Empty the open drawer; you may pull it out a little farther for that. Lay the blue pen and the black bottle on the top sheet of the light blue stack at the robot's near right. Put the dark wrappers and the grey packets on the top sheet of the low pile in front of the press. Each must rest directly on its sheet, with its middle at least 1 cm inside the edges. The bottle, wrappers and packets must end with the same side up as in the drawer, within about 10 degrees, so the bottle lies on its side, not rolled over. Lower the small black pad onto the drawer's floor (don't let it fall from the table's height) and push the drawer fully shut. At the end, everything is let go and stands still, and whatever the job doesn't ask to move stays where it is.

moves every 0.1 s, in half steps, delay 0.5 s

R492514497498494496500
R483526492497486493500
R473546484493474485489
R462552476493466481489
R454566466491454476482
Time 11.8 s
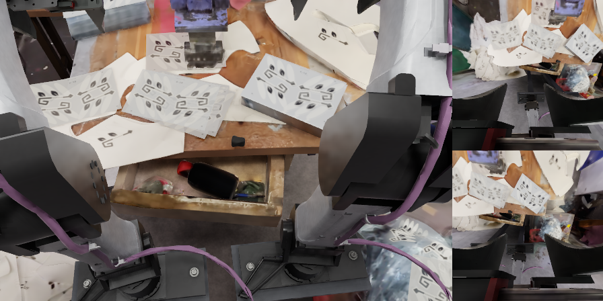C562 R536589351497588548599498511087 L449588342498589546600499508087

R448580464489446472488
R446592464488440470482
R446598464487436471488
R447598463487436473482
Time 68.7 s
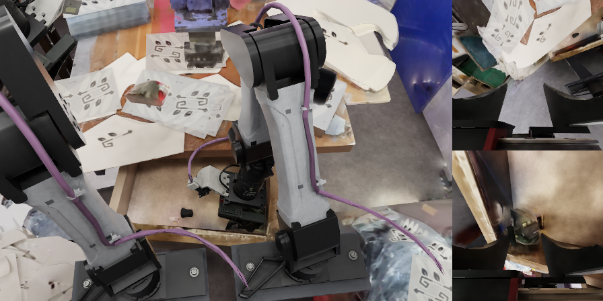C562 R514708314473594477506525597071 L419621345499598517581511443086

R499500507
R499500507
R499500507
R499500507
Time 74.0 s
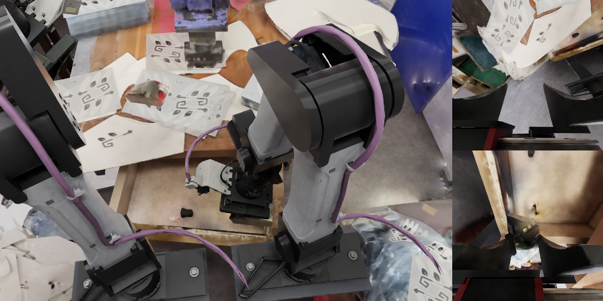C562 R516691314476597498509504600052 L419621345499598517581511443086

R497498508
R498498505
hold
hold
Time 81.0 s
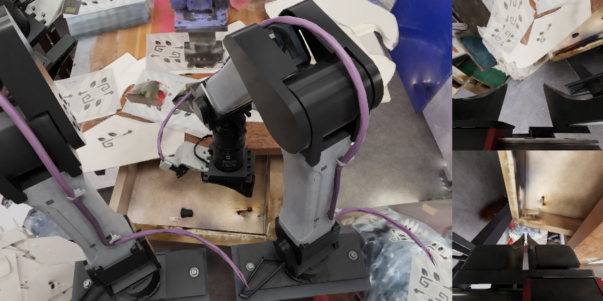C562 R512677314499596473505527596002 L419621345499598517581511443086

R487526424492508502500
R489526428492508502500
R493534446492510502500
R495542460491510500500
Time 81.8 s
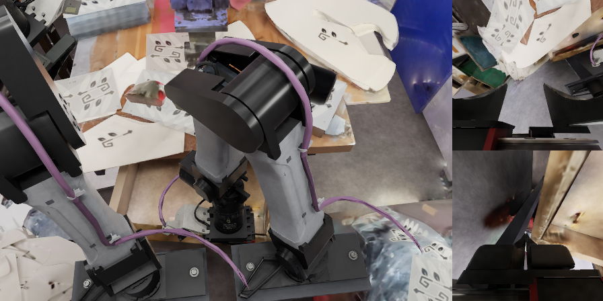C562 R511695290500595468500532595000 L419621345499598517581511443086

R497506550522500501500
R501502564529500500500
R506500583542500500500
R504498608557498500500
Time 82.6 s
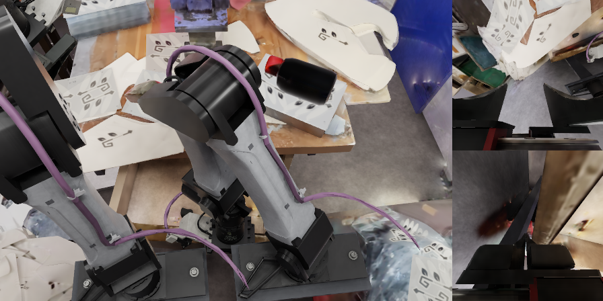C562 R512704290499596474505526596000 L419621345499598517581511443086

R518488648577496486500
R526486638573498482500
R530484623565500479500
R532482611561500478500
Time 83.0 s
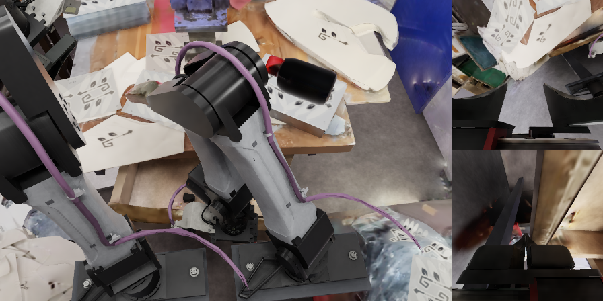C562 R513706304497600502506498600000 L419621345499598517581511443086

R528482597548502480500
R528484588537502480500
R522482580528502485500
R517482576523502487500
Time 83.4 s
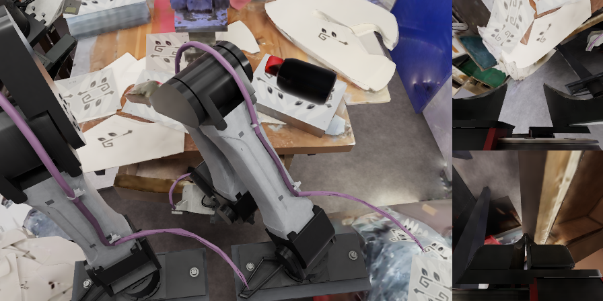C562 R512707323495592539507461592000 L419621345499598517581511443086

R514484568518502487500
R511484566517502490500
R507484554514502491500
R507484543512502492500
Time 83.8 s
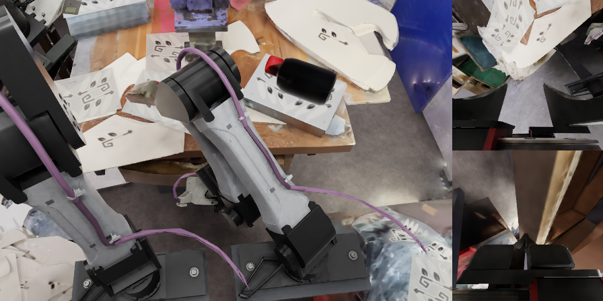C562 R515708334498582557505443582000 L419621345499598517581511443086

R505486535511502495500
R504484533512502497500
R504484531512504497500
R504486531512504497500
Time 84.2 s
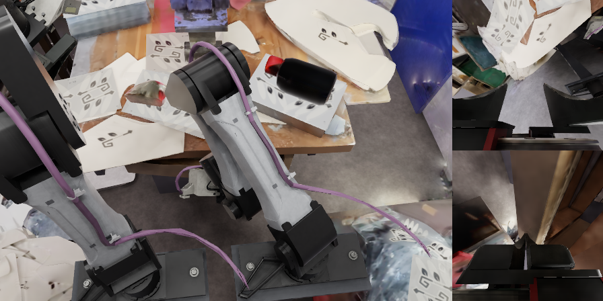C562 R516708341500580560503440580000 L419621345499598517581511443086

R500486529510504498500
R500488524510502498500
R499488521508502498500
R499488521508502498500
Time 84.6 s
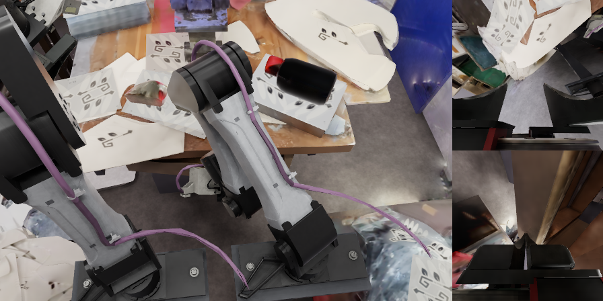C562 R517708341501580561502439580000 L419621345499598517581511443086

R496488506508502498500
R496488491508502498500
R494486463506502499514
R494486435504502498506
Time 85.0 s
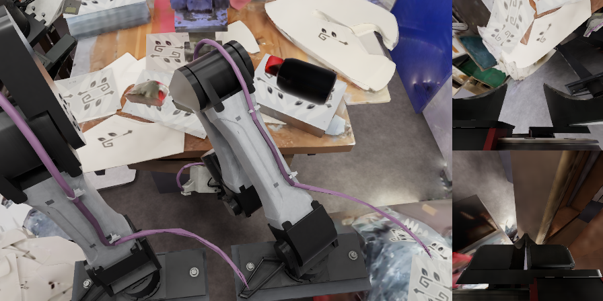C562 R517707343501579561502439579000 L419621345499598517581511443086

R493480417491502500511
R497476409479504503506
R487444444480508514526
R463420486487510528521
R455408508480510533539
R461410507469506532528
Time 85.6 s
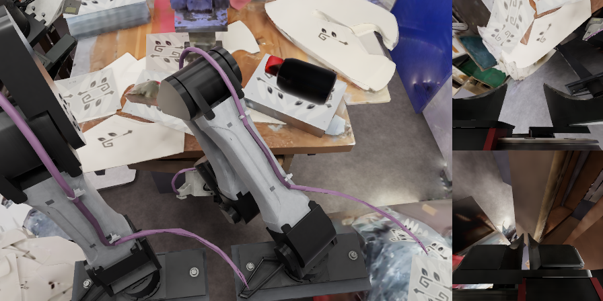C562 R515704340502576565500435576008 L419621345499598517581511443086

R475434483454502524534
R476454467445496519520
R487480440439490511519
R494492426442488507509
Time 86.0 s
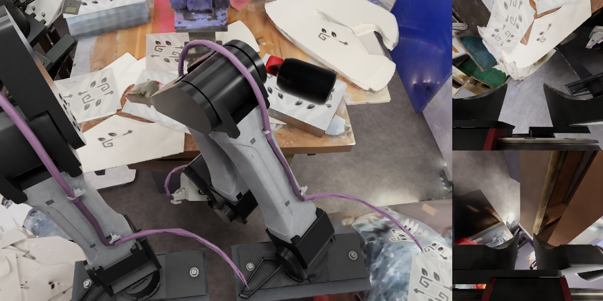C562 R514694333504581558501442581039 L419621345499598517581511443086

R484500446461490511505
R477502469478494515500
R476504482487498515500
R483504482490500511500
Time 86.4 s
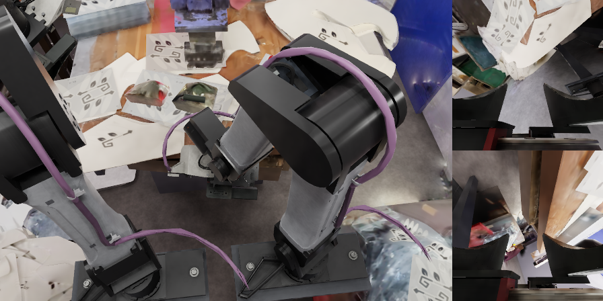C562 R516681331506593537507463593080 L419621345498598517581511443086

R484504481490500511500
R485504478489500510500
R487502482491500509500
R490502489494500507500
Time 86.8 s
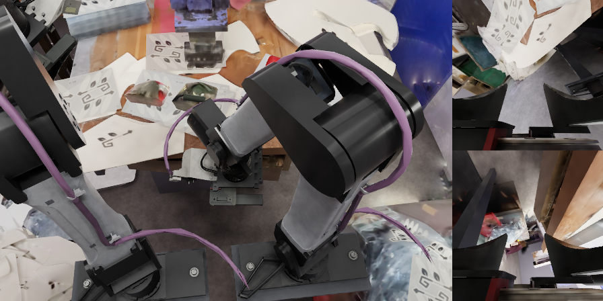C562 R517680326506598521503479598086 L419621345498598517581511443086

R493502494
R497502495
R500500496
R503500497
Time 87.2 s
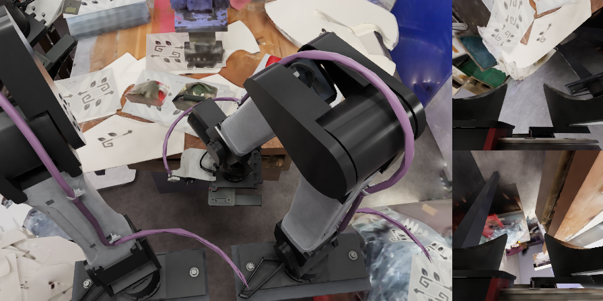C562 R516680325503598518503482598086 L419621345498598517581511443086

hold
hold
R504502498
R504502498
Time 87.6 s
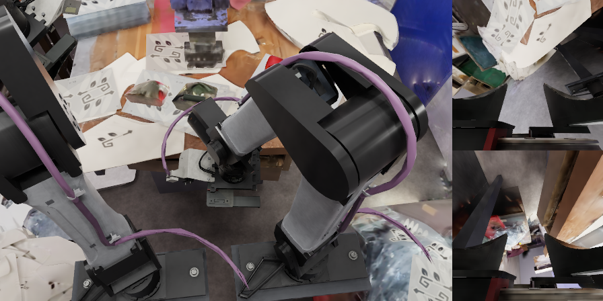C562 R514680324500599516503484599086 L419621345498598517581511443086

R504502498
R503502497
R503502497
R503502497
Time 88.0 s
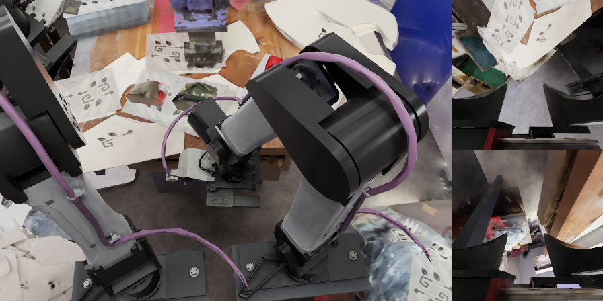C562 R514680324500599517503483599086 L419621345498598517581511443086

R504502498
R504502498
R503502497
R503502497
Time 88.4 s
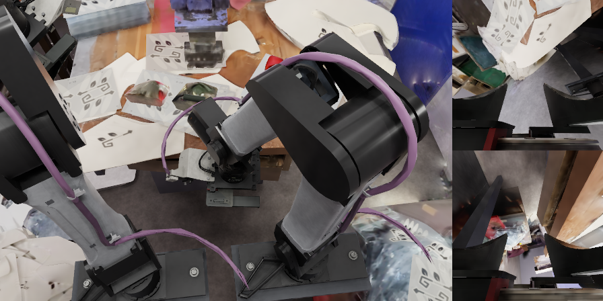C562 R514680324500599517504483599086 L419621345498598517581511443086

R504502498
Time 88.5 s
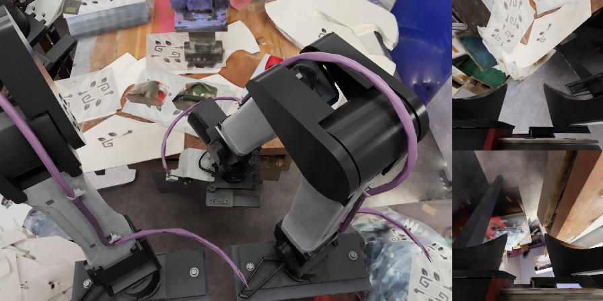C562 R514680324500599517504483599086 L419621345498598518581511443086

done
